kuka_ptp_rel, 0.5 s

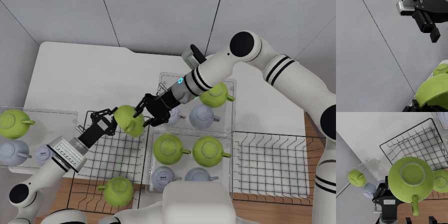R joints 111 76 2 53 5 68 53, 278 143 379, -34 67 -66, -51 -72 -46, 31. L joints 35 -88 -88 -110 42 -42 127, 315 236 297, 82 -55 -17, -56 -69 -46, 8. Camera 104 59 1032, 29 3 -96, 9 -100 0

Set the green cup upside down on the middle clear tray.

R: PTP_REL {A1 -0.32, A2 3.84, A3 0.49, A4 1.82, A5 -0.07, A6 -5.44, A7 -1.80}
R: GRIP(32.2)
L: PTP_REL {A1 0.02, A2 -0.03, A3 -0.02, A4 0.05, A5 -0.02, A6 -0.06, A7 0.07}
L: GRIP(0.0)
